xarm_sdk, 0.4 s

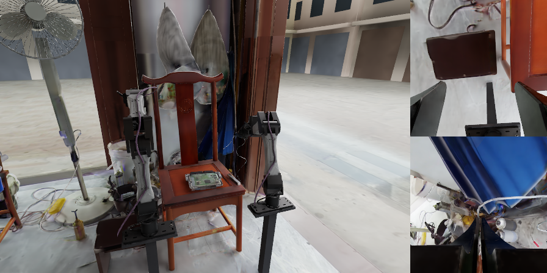R 594 -369 587, 97 10 -23, -9 -72 -68, 1. L 339 282 712, 53 -3 -85, -11 -99 -3, 78. Camera -738 280 1094, 90 -28 -34, -30 -95 0
right.set_servo_cartesian([593.7, -369.2, 587.2, -109.0, -43.7, -70.8])
right.set_gripper_position(12)
left.set_servo_cartesian([339.0, 281.6, 712.4, -177.7, -31.8, -7.5])
left.set_gripper_position(764)

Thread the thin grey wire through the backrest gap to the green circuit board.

right.set_servo_cartesian([647.9, -341.5, 595.1, -102.1, -44.5, -63.8])
right.set_gripper_position(0)
left.set_servo_cartesian([403.9, 236.8, 691.4, -174.6, -38.4, -11.3])
left.set_gripper_position(696)
